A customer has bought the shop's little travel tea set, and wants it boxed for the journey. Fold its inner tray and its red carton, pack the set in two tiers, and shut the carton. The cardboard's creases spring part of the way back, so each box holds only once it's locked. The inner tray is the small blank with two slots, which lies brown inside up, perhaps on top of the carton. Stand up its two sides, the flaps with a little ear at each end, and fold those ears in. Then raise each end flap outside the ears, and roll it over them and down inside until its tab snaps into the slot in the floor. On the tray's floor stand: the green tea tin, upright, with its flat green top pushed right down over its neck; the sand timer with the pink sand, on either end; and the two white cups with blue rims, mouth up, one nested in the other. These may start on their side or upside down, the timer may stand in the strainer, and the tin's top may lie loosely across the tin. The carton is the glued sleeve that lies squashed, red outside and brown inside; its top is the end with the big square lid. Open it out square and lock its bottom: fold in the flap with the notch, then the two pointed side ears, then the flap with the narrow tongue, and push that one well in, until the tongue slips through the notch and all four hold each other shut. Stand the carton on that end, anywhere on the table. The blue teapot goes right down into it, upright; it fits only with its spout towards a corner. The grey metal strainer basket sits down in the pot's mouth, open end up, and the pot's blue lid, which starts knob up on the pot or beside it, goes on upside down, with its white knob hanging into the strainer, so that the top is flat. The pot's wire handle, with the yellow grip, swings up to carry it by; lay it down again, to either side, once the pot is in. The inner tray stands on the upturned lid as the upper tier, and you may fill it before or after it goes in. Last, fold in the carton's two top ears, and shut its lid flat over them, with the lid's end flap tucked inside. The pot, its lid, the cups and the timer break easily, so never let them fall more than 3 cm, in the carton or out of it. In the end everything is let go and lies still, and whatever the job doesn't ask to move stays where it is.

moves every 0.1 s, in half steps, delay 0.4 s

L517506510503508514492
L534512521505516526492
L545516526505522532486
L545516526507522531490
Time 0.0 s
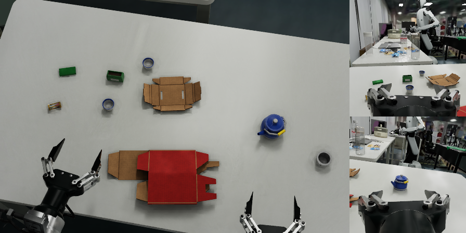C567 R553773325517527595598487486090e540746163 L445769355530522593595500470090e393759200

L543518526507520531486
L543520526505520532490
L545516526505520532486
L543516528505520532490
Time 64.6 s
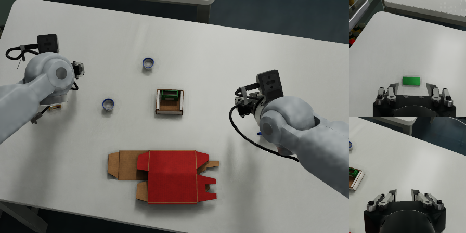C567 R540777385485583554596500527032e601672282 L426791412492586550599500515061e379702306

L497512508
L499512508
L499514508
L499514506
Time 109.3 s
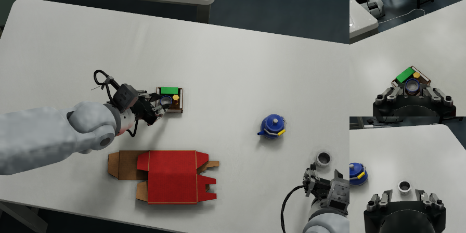C567 R586783342523571567595500468050e621685235 L493791390552571548568501427030e391686314

R521546534 L500500500500500500514
R521540530
R517532527 L500472498
R514528523 L500444500500500500494
R509516513500502500479 L515426490502504498491
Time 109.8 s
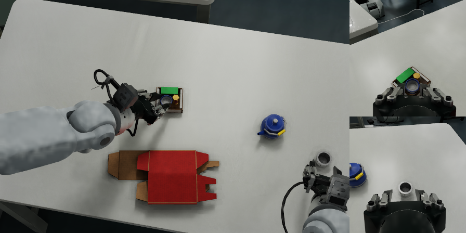C567 R587787346522571567595501468050e621685240 L493791390552570548568501426032e391686314

R504508504500502500479 L530430477502508496492
R500502500500500500484 L551462469502510496495e500500500
R500502500498500498493 L566484471502510496500e515518511
R502502500498500500493 L575500469502512496500
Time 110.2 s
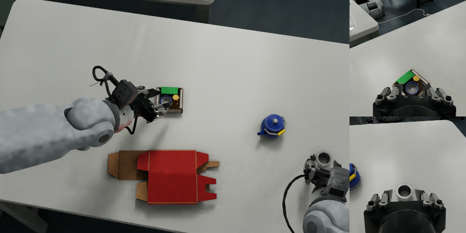C567 R590793351522571567595501468048e620686246 L493785390552571548567501426039e390683314

R502500500500500500493 L575500471502514496500
L572496475502512496500
L570496477504512496500
L572496477504512496500e531526513
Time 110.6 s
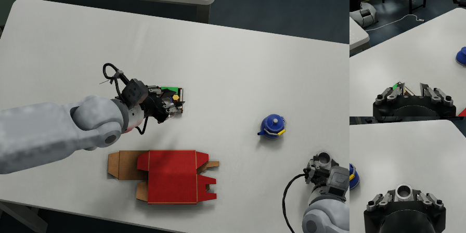C567 R590794351523571567595500467037e620686247 L503778385557569546563500422033e390682314

L572500475502512498500e531530513
L572498475502512496500
L574496475502512496500
L570498477502510496500
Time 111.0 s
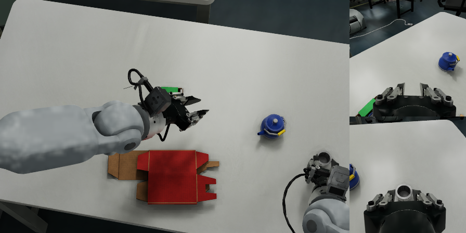C567 R590794351523571567595500467037e620686247 L518777380562566541555500417033e398684317

L566498477502510496500
L543500486502508498500
L533498491502506498494e514522503
L533498491502506498494e512526503
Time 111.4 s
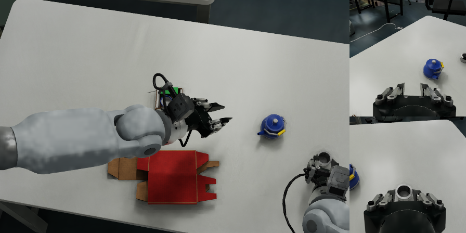C567 R590794351523571567595500467037e620686247 L532777375567564537548500412033e404688320

L535500487
L529498489500504498500
L522498494
L516500496500504500500
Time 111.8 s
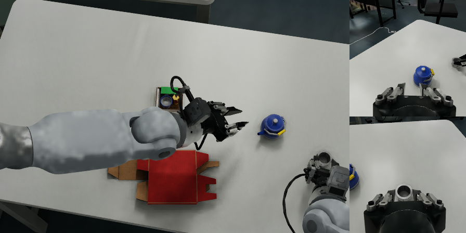C567 R590794351523571567595500467037e620686247 L541777372570563534543501410030e410691321

L516500494
L514498497e504518500
L516498494502502498500e502522500
L516498494
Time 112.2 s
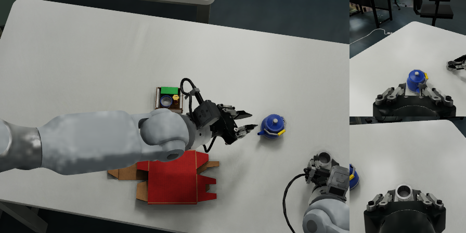C567 R590794351523571567595500467037e620686247 L546777370572562532541500409027e413693322

L508500497
L506498499
hold
hold
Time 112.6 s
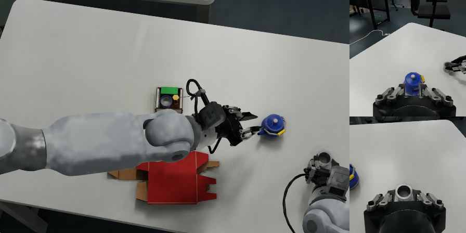C567 R590794351523571567595500467037e620686247 L549777369572562531540500408027e414695322

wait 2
L519514506
L533526511
L533528511
L523524512
L519520512e520534498
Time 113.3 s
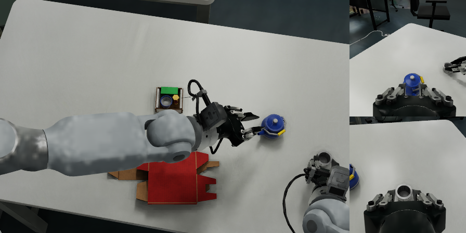C567 R590794351523571567595500467037e620686247 L550777369573561531540500408027e415696322

L517520508e516536496
L517516506
L513510507
L511508507
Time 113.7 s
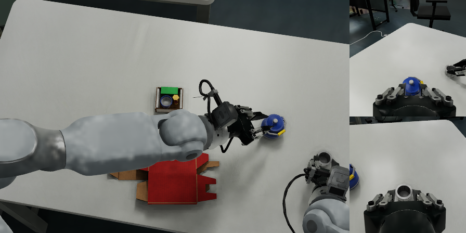C567 R590794351523571567595500467037e620686247 L557781371573561531539501408027e422700323

L511510505
L511510505e508524495
L508510503e506526495
L504506502498500500479
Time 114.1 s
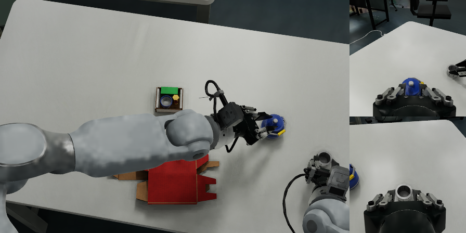C567 R590794351523571567595500467037e620686247 L560784372573561531539500408027e425704322

L502500502500500500479
L500498502500500500486
hold
hold
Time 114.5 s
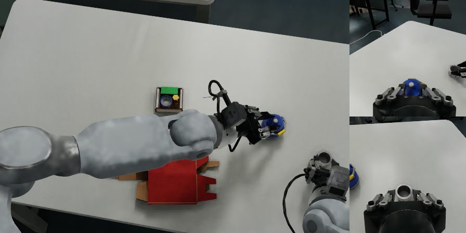C567 R590794351523571567595500467037e620686247 L561786373573561531539500408024e426707322

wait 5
L498478498502502502490
L496456498506502501490
L472454497517508504491
L443470492523514510491
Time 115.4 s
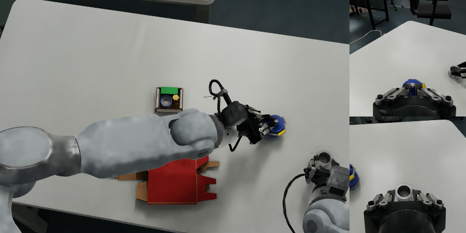C567 R590794351523571567595500467037e620686247 L562786373573561531539500408010e426707322

L451490493517512508491e451486497
R496474502 L453488491519514508491e451490495
R494448505 L444484485523516510491
R472442523502484502490 L430482487527518511491
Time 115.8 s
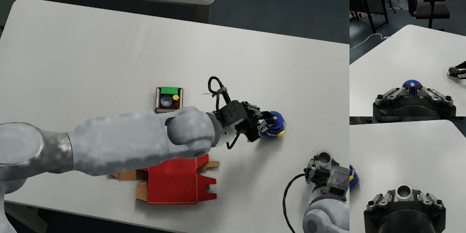C567 R590794351523571567595500467037e620686247 L558779372572561533535508407010e422703322

R453454537502468502490 L434482486529520511491
R450466539502464500490 L440486484527522513491
R452466543502466500490 L440488486525522514491
R454468541502466500490 L447486489527522511491e452472485
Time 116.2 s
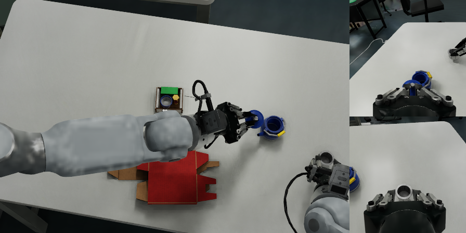C567 R589789351522572566595500469037e620685244 L546776372571561536525526407010e411698321

R460468540504470500490e500504500 L451490491523518510491e456480484
R473476529504480500490e500506500 L469496489515512507491
R490486517502492500490 L473494491515514507491
R501494506 L473494493517516506491
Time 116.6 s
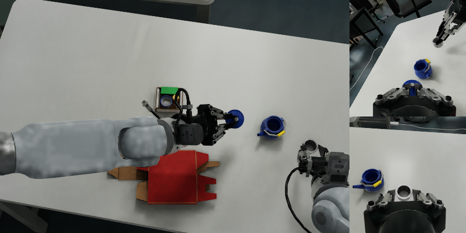C567 R578783357504572569600500494037e621684242 L534773370571560537507546412010e402690319

R501494506 L470494497515512505491
R501494506 L481498494510508503491
R501494506 L485500493508508503491
R501494506 L485498493508510503491
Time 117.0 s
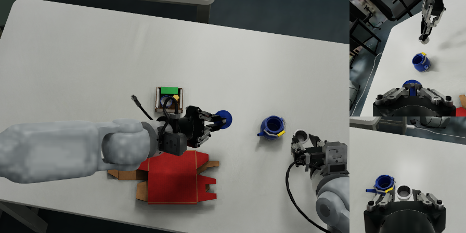C567 R573780361496571570600500506037e621684242 L527772368572559537495557418010e396687317

R500494504 L484496498510508503491
R500496504 L484498498510508503491
L485498493510510503491
L488498497506506503491
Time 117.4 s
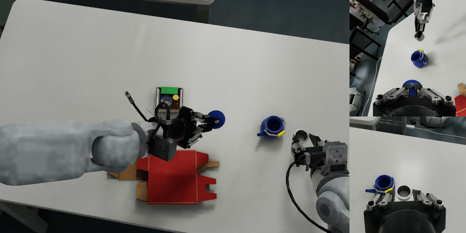C567 R574780361496571570600500506037e621684242 L523771368573558537488563424010e393684315

L494500497
hold
hold
hold
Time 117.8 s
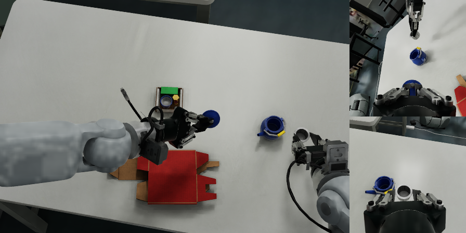C567 R574780361496571570600500506037e621684242 L520771368573557537483568429010e391682314

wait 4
R479500514 L486498499512510503491
R461500528500498500490 L474496497525520508491
R451500535 L466500497527524509491
R457504534500496500490 L469500495527524509491
R457504532 L472502499527522507491
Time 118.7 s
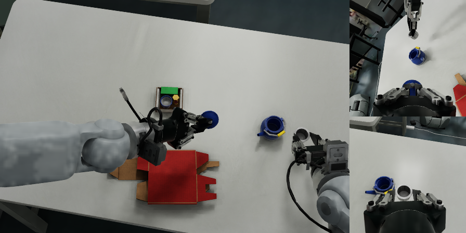C567 R573780362496571570600500506037e620684243 L520770367574557536480570431010e390681314

R463502530 L478502498525522506491
R474502521500498500490 L486504499517514504491
R489506509e497512508 L484504504519514506491
R502514500e500514500 L486502501525522506491
